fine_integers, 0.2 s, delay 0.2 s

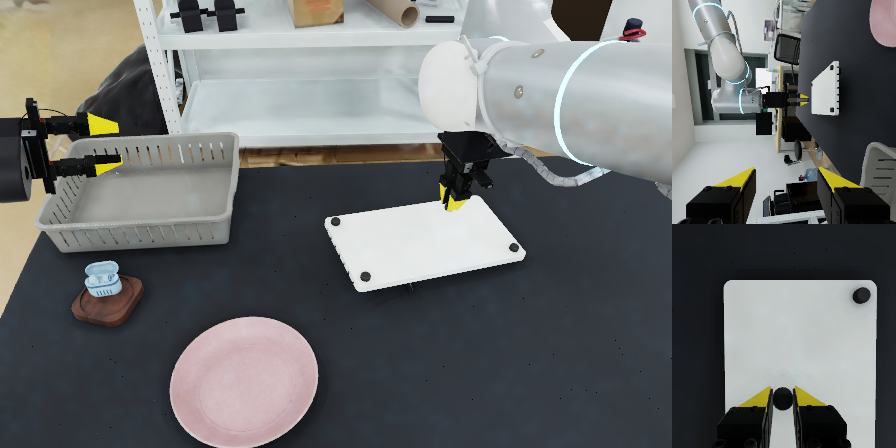R 769 -143 86, -5 10 -99, -94 -35 1, 15. L 702 346 258, 33 -93 -17, -6 17 -98, 46. Camera 81 34 704, 72 1 -70, 0 -100 -1
76860,-14294,8610,-25308,17578,1497,1470,70238,34634,25847,-3777,22210,-18605,4583

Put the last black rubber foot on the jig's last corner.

81694,-18694,8300,-25150,17527,1534,846,70241,34620,25864,-3783,22211,-18614,4594
